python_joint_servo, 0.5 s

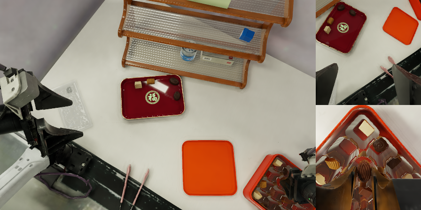R joints -22 93 60 -41 -24 -57, 308 -393 66, 39 28 -88, 59 -81 0, 22. L joints -2 35 69 -68 35 5, 135 213 319, 71 -56 -44, -50 -83 24, 86. Camera 150 -2 761, 23 14 -96, 51 -86 0
right.servo_j([-0.393, 1.630, 1.043, -0.717, -0.420, -0.999])
right.gripper.move(0.022)
left.servo_j([-0.032, 0.612, 1.204, -1.180, 0.612, 0.091])
left.gripper.move(0.086)

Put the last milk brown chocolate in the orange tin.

right.servo_j([-0.395, 1.630, 1.024, -0.705, -0.421, -1.001])
right.gripper.move(0.034)
